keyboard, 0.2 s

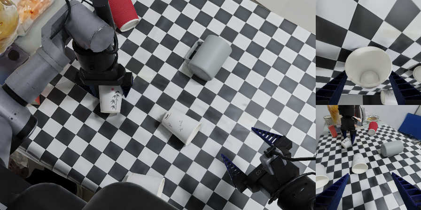R 193 936 129, -59 41 69, 76 1 65, 96. L -133 1069 286, 10 96 -26, 99 -12 -5, 85. Camera 1100, 0 97 23, 100 0 0

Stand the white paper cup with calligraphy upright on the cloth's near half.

R> x1 L> d1 f2 k7 e1
